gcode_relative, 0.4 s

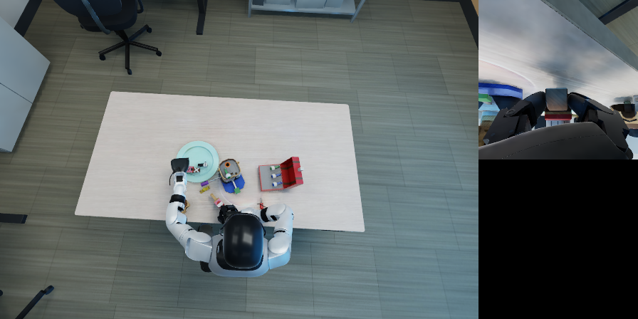R 167 90 35, 59 54 -60, -68 73 -1, 23, tips -9 67 130, -9 96 128, -47 41 57. L 351 307 51, 2 7 -100, 100 -3 1, 46, tips 5 56 124, 5 111 131, 45 46 56. Camera 65 16 1132, 32 1 -95, 8 -100 1

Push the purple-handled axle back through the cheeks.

T1 G91 G1 X5.1 Y-13.3 Z17.8 A-0.1 B0.4 C-2.7 S0.0
T2 G91 G1 X-14.2 Y-9.1 Z41.8 A-7.9 B-1.4 C3.8 S54.8
T2 M100 (thumb) 0.3 -1.2 0.1
T2 M100 (index) 0.2 1.0 0.1
